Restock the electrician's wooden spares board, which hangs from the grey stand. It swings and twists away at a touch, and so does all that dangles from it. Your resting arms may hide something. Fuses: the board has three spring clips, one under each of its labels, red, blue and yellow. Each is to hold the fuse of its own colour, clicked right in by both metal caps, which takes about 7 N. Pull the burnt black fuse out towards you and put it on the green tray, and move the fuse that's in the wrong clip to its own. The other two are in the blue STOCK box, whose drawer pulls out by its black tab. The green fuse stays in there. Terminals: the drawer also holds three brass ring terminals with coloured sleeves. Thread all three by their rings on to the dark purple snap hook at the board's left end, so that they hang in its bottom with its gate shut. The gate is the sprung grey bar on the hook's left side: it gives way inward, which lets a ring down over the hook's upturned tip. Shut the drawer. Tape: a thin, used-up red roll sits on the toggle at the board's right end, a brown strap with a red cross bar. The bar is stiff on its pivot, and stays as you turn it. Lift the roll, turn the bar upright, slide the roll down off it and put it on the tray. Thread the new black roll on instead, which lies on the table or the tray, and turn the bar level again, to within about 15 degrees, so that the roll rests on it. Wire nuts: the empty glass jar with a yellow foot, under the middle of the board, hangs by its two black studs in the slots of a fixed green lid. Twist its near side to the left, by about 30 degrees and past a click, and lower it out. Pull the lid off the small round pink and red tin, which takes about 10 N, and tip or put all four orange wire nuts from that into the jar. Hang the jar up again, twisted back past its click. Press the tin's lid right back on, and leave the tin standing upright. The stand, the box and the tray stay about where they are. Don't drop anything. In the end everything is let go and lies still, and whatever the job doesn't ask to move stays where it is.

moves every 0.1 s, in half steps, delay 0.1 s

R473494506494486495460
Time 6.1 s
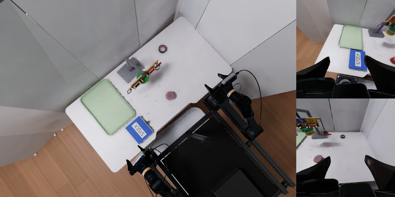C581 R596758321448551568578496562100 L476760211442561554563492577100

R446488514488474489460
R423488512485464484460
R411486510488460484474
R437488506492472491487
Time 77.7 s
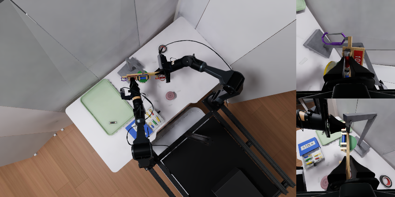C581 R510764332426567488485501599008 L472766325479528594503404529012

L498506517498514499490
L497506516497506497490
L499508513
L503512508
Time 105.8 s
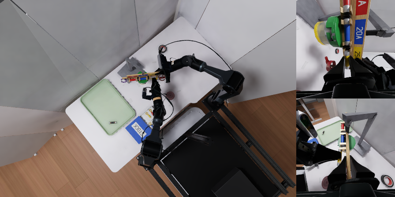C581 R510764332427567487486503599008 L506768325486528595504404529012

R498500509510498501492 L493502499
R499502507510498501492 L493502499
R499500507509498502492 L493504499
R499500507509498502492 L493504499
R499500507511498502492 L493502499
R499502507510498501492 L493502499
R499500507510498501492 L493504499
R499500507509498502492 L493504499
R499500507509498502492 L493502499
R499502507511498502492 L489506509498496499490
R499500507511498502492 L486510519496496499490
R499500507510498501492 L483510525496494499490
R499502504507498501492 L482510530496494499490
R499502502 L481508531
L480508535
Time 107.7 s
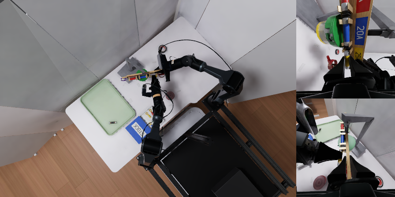C581 R509764335426567493483492598008 L506769329485530594504405531012

R503504484486504498492 L488502505501496496490
R503504484486504498492 L489498501503496497490
R503502484486504498492 L493496496504494495490
R502504486486504498492 L493496496504496495490
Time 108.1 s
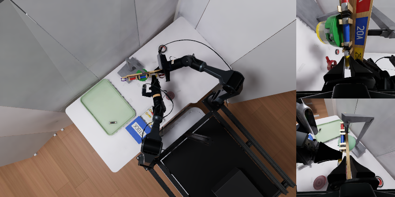C581 R509764335426567492483493598008 L506769329485530594504405531012

R502504486489504498492 L490500502503496497490
R502502489490502499492 L489502506501496498490
R502502489490502499492 L489502506
R502502489491502498492 L489502506
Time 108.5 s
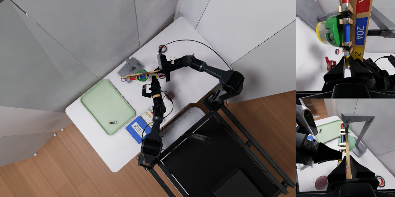C581 R509764334426567492484494599008 L506769328485530594504405531012

R502502489491502498492 L489502506
R502502489490502499492 L489502506
R502502489490502499492 L489502506
R502502489491502498492 L489502506
R502502489491502498492 L489502506
R502502489490502499492 L489502506
R502502489490502499492 L489502506
R502502489491502498492 L489502506
R502502489491502498492 L489502506
R502502489491502498492 L489502506
R502502489491502498492 L489502506
R502502489490502499492 L483500504
R502502489490502499492 L479498500
R502502489491502498492 L478502507
R502502489491502498492 L477506514
R501502490493502499492 L476506519
R501502490493502499492 L474506520
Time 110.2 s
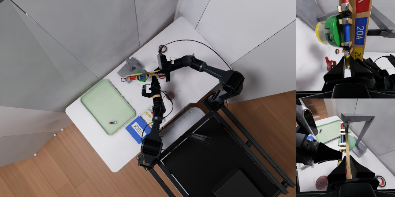C581 R509764334426567492484495599008 L506769328486530594505405531012

R501502490491502498492 L474504517500494497490
R502502489489502498492 L476504516500494497490
R502502486489504498492 L478502510501492498490
R502502486489504498492 L479500503503492497490
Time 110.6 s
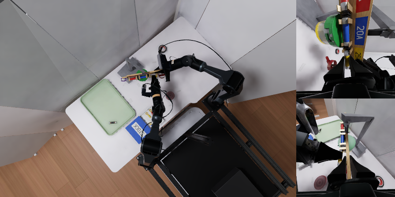C581 R509764335426567492483493598008 L506769329487531594505405531012

R502502486489504498492 L480498498504492495490
R502504486489504498492 L484496494504490495490
R502502486489504498492 L483498498503492497490
R502502489490502499492 L483502504503494500490
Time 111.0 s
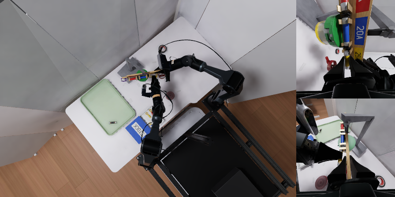C581 R509764334426567492484495599008 L506769328487530594505405531012

R501502490493502499492 L483502504501494498490
R501502490493502499492 L483502504501492498490
R501504490493502499492 L483502504501494498490
R501502490493502499492 L483502504501494498490
R501502490493502499492 L483500504503494497490
R501502490493502499492 L483502504503494497490
R501502490493502499492 L483502504503492497490
R501502490493502499492 L483502504501492498490
R501502490493502499492 L483502504501494498490
R501502490493502499492 L483500504501494498490
R502502491493502499492 L483500504503494497490
R502502491493502499492 L483502504503494497490
R502502491493502499492 L483502504503494497490
R501502490493502499492 L486500495503492497490
R501502490493502499492 L486498488503492497490
